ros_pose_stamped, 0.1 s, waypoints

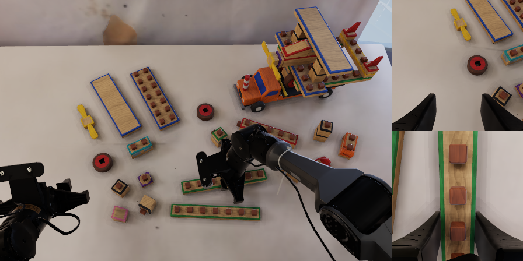R 312 -26 18, -3 17 -99, 99 16 0, 31. L 240 336 190, 68 8 -73, 12 -99 0, 44. Camera 10 47 845, 48 0 -88, -1 -100 0
right_pose: {position: {x: 0.3119, y: -0.0256, z: 0.0176}, orientation: {x: -0.645, y: -0.759, z: -0.054, w: 0.067}}
right_gripper: {position: 0.0312}
left_pose: {position: {x: 0.2395, y: 0.3356, z: 0.1896}, orientation: {x: -0.929, y: -0.056, z: -0.366, w: 0.020}}
left_gripper: {position: 0.0444}

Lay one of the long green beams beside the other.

right_pose: {position: {x: 0.3108, y: -0.0259, z: 0.0115}, orientation: {x: -0.643, y: -0.761, z: -0.056, w: 0.066}}
right_gripper: {position: 0.0006}
left_pose: {position: {x: 0.2393, y: 0.3355, z: 0.1891}, orientation: {x: -0.928, y: -0.055, z: -0.367, w: 0.022}}
left_gripper: {position: 0.0451}
